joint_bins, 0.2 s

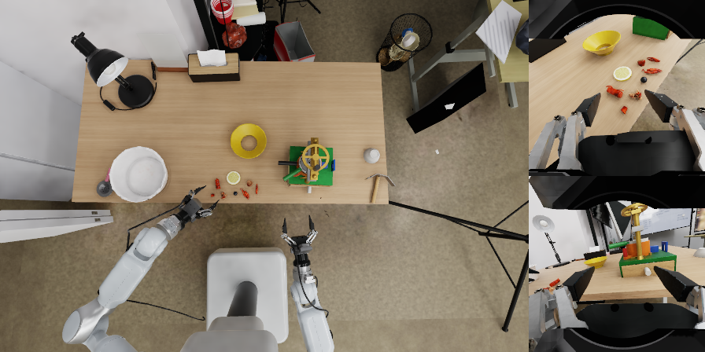R joints -97 65 26 122 27 17 9, 443 -241 92, 99 8 8, 9 -98 -17, 101. L joints 36 -35 5 -111 -46 41 14, 539 105 69, 59 -56 -58, -74 -67 -10, 79. Camera 474 -110 1127, 13 0 -99, -2 -100 0

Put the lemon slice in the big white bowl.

128 128 128 128 128 128 128 255 56 130 198 153 110 128 143 197
